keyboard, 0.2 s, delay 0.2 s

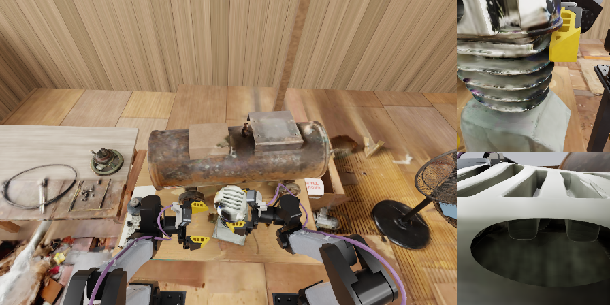R 27 676 311, -99 1 15, 15 2 99, 89. L -60 705 274, 99 6 9, 9 -1 -100, 93. Camera 862, 2 77 63, 100 -2 0

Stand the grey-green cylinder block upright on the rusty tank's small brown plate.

R> d21 r2 w7 i1 e5 x41 L> s1
